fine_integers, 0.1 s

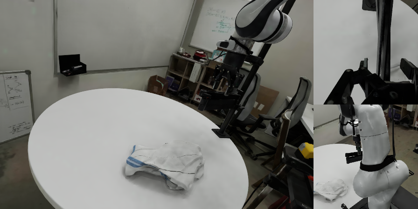R 493 -282 251, -2 -1 -100, -87 50 1, 63. Camera 380 447 415, 44 -80 -41, -79 -56 26
49253,-28193,25068,15588,-27040,-36,6282

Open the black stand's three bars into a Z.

49429,-28145,24163,15782,-27181,62,6269
